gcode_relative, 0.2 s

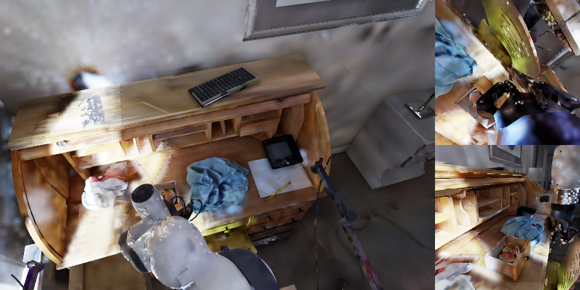R 415 134 327, -6 -6 -100, -76 65 0, 30. Camera 67 37 1334, 57 -17 -80, -27 -96 1

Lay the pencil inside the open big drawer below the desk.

G91 G1 X8.1 Y-27.1 Z2.2 A-0.1 B0.4 C5.4 S30.4
